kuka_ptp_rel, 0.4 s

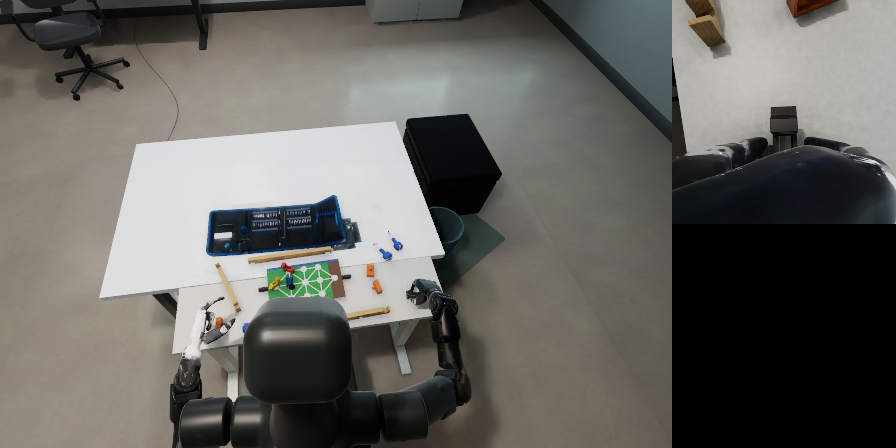R joints -18 -37 -2 4 -44 12 55, 429 -366 17, 4 49 -87, 99 -10 -2, 27, tips -33 87 168, -36 138 179, -33 94 115, -52 94 112, -70 99 108. L joints 15 22 17 -37 -3 16 -14, 324 257 181, 55 -83 -8, 81 51 27, 65, tips 3 77 166, 5 160 179, 14 99 111, 32 102 111, 50 107 111. Camera -87 -48 1237, 57 -3 -82, -3 -100 2

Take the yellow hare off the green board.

R: PTP_REL {A1 7.98, A2 -0.28, A3 -7.15, A4 -8.61, A5 -1.10, A6 -2.73, A7 -13.62}
R: GRIP(33.4)
L: PTP_REL {A1 -2.00, A2 -0.35, A3 -8.97, A4 0.94, A5 26.78, A6 -5.97, A7 5.76}
L: GRIP(38.4)
L: SET_thumb({thumb_x 0.5, thumb_y 7.0, thumb_z -0.9})
L: SET_index({index_x 0.6, index_y -12.4, index_z -0.5})
